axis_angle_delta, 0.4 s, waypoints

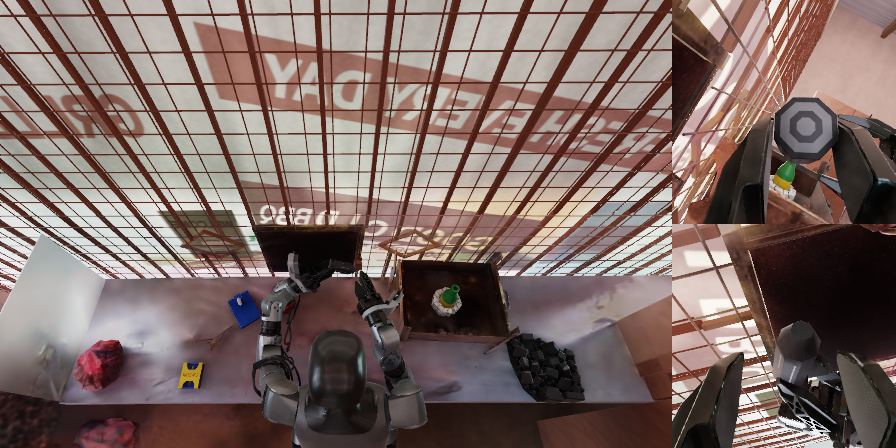R 308 -35 291, 92 38 -7, -15 19 -97, 50. L 348 39 293, 28 -83 49, -90 -5 44, 31. Camera -89 0 1191, 54 3 -84, 4 -100 -2

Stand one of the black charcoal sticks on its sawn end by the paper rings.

right position: -0.3 0.8 -0.1; rotation: 0.60 0.67 0.42 2.4; gripper: 5.0
left position: 0.0 0.0 0.0; rotation: -0.67 -0.54 0.51 0.1; gripper: 0.0
